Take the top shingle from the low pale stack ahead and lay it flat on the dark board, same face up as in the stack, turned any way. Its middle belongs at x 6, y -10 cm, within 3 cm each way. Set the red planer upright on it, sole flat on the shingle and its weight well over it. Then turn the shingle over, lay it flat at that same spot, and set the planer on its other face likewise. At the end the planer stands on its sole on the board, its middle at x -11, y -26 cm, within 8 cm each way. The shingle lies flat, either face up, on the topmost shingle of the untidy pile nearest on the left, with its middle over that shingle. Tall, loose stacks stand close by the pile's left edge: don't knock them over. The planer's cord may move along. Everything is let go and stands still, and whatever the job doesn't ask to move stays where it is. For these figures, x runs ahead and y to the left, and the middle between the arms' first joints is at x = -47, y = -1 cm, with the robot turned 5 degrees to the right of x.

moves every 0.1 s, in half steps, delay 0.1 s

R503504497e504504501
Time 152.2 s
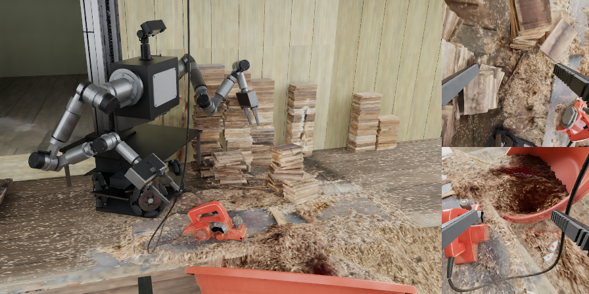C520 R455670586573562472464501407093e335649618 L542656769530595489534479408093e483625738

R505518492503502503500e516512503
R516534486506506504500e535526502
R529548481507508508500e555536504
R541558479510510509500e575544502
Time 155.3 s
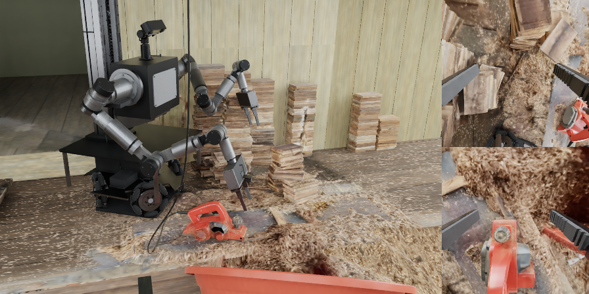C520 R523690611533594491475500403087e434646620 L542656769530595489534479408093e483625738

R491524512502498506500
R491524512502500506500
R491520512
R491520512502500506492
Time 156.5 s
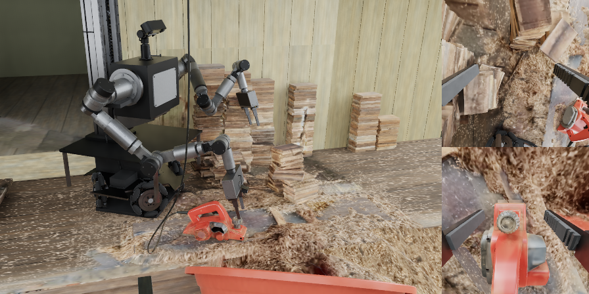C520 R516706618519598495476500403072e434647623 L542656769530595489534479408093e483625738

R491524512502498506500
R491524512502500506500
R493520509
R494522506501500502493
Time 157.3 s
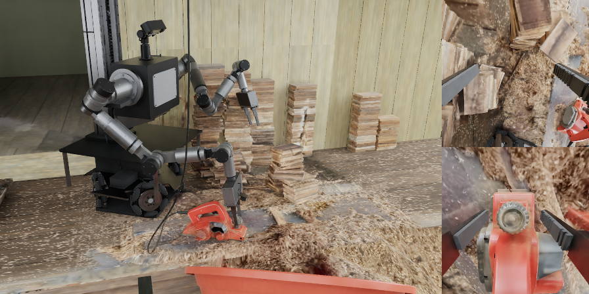C520 R514715621516599496477500403063e433647624 L542656769530595489534479408093e483625738

R496524501500500500495
R498512501500500500460
R500502500500500500460
R500500500500500500460
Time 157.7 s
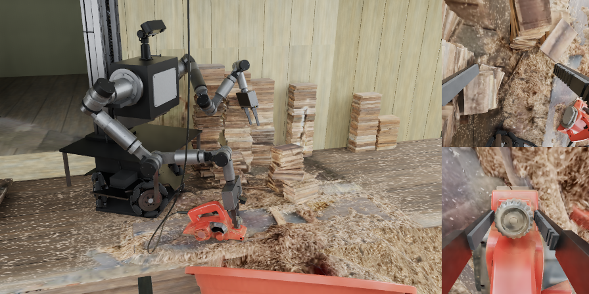C520 R514717621516599496477500403044e433648625 L542656769530595489534479408093e483625738

R500500500500500500460
R500500500500500500460
R500500500500500500460
R503494501
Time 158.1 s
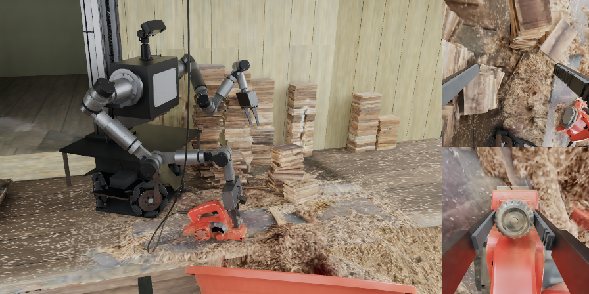C520 R514717621516599496477500403044e433648625 L542656769530595489534479408093e483625738

R505490502
R505488502
R503488501
R498492513501494502490
R496496525499488503490
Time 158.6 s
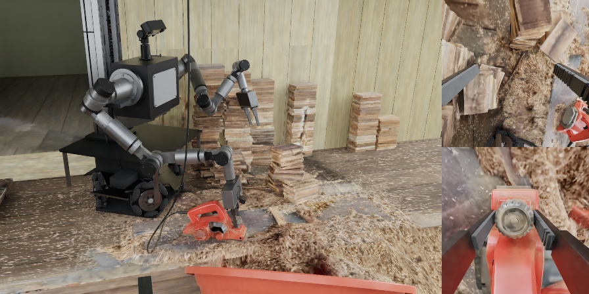C520 R513717622515599496478500402044e433647625 L542656769530595489534479408093e483625738

R496498529499486503490
R493498528501486504490
R493500528501486504490
R495500527501488504490
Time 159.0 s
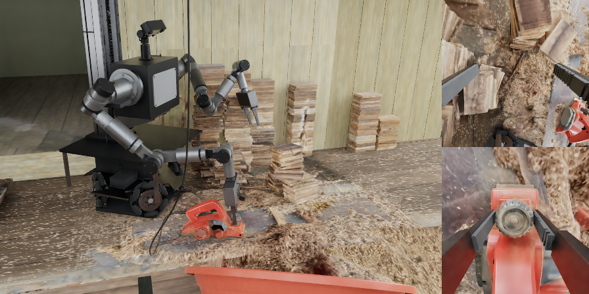C520 R512717628512599498489499401044e434647627 L542656769530595489534479408093e483625738

R495498527501488504490
R493498528499488504490
R493498528499488503490
R493498528501486502490
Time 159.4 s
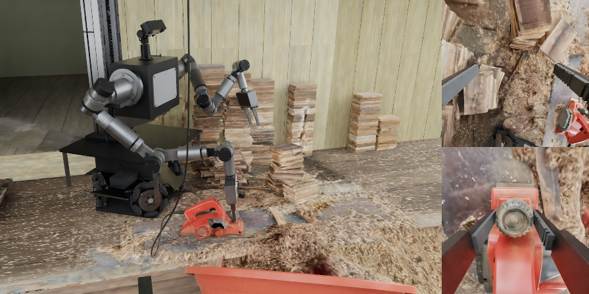C520 R511716633510599498497499400044e435646629 L542656769530595489534479408093e483625738

R494498530501486504490
R493498528499488504490
R493498528499488504490
R495498527501486504490
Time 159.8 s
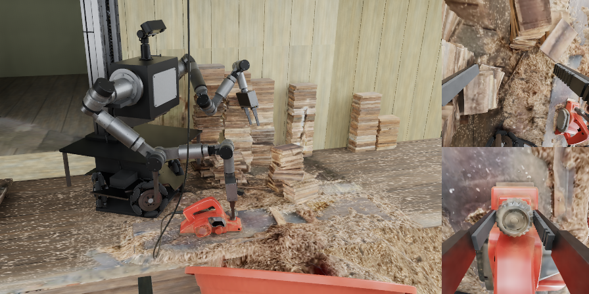C520 R509716639507600499507499400044e435645631 L542656769530595489534479408093e483625738

R495498527501488504490
R499502515501494502490
R504506505
R504506501
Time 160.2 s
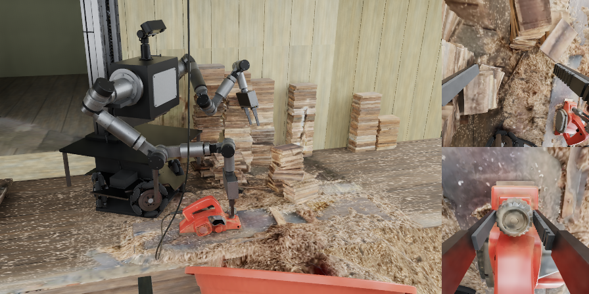C520 R509716642505600500513499401044e437644632 L542656769530595489534479408093e483625738

R504502501
R503502501
R502502499
R502502499499500498508
hold
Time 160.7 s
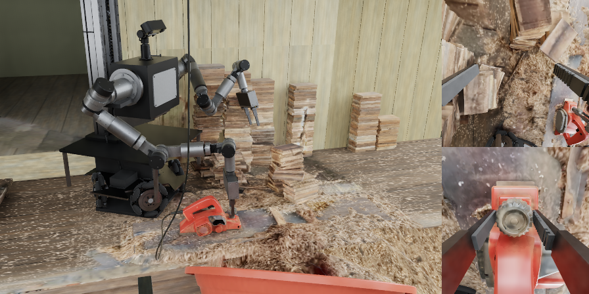C520 R509716642505600500513499401044e437644632 L542656769530595489534479408093e483625738

R503500501501500497514
R500498500500500500511
R500488500500500500514
R500478500500500500508
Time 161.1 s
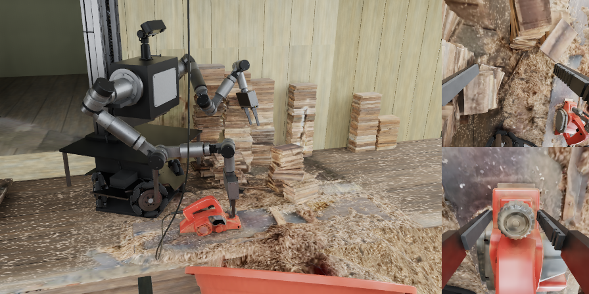C520 R509716642506600500513500401061e436644632 L542656769530595489534479408093e483625738

R500466500500500500518
R500456500500500500514
R502452499500500500520
R502452499500500500514
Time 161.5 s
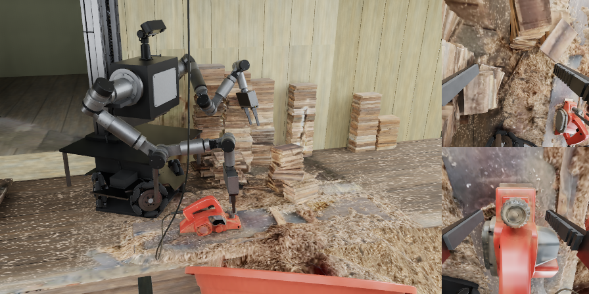C520 R509707642506600500513500401089e438643632 L542656769530595489534479408093e483625738

R500472500500500500506
R500492500
hold
hold
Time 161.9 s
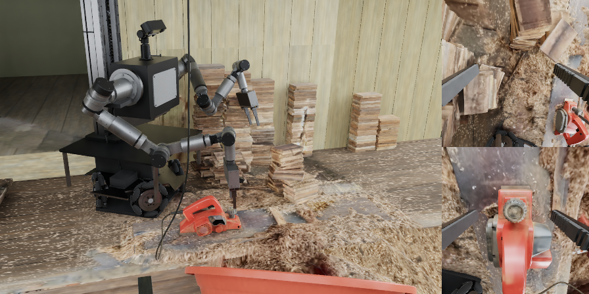C520 R510704642506600500513499401092e438643631 L542656769530595489534479408093e483625738

R492498496e494506494
R473496489503506501500e484518480
R444492482504510505500e473530461
R412492479502508510500e461538446
R382494481498502513500e450542439
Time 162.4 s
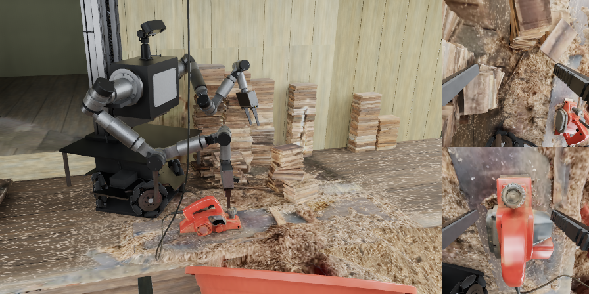C520 R499702640503600502508502400092e433647625 L542656769530595489534479408093e483625738

R363500486498498518500e443540438
R360504489497494520500e445534443
R377504489495492517500e451526454
R418502491497494510500e468516471
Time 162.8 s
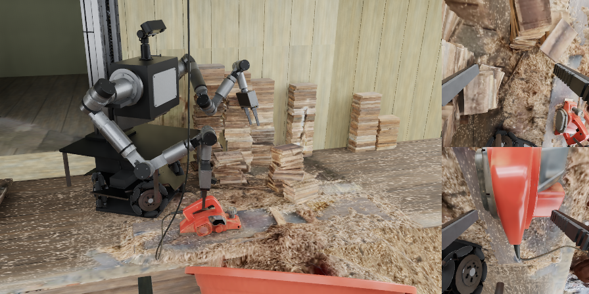C520 R469702637489599499511500401092e423654615 L542656769530595489534478408093e483625738

R466502495498496505500e487506488
R494502500
hold
hold
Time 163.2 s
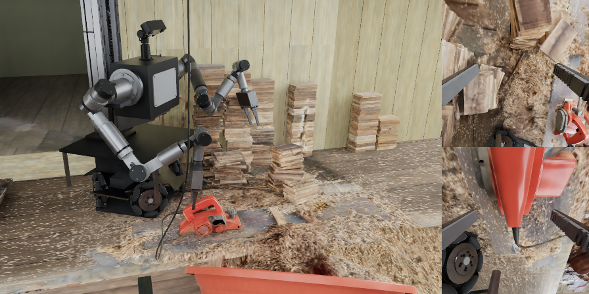C520 R466702637487599498512500401092e421655612 L542656769530595489534478408093e483625738

hold
L502502499e500500500
L502508495496498501500e500500500
L505516490492496503500e500498500
L507524485489496504500e500498500
L509530478485494505500e500498500
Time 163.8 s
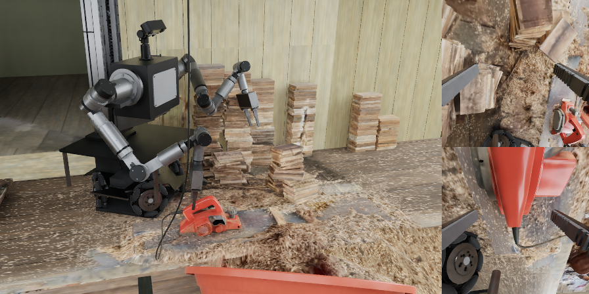C520 R466702637487599498512500401092e421655612 L543660768528595485537475410093e483625738

L511538471482492509500e499498498
L510546462476490511500e499496498
L511550454472488510500e499496498
L509552443468486512500e497496497
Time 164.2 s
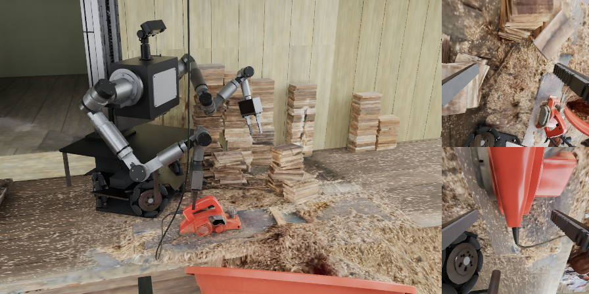C520 R466702637487599498512500401092e421655612 L545669760523593471545463419093e483624738

L506554434462482514500e497494497
L504552424457478516500e496494495
L504548416453474517500e496492495
L505542409447470519500e495492493
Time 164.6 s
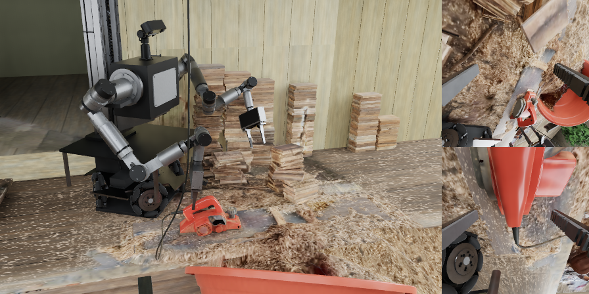C520 R466702637487599498512500401092e421655612 L546680744520582447562448442093e482623737

L507532402444466520500e497490492
L510520399441460524500e495488491
L513508400437456527500e497488491
L518496404434454528500e497488492
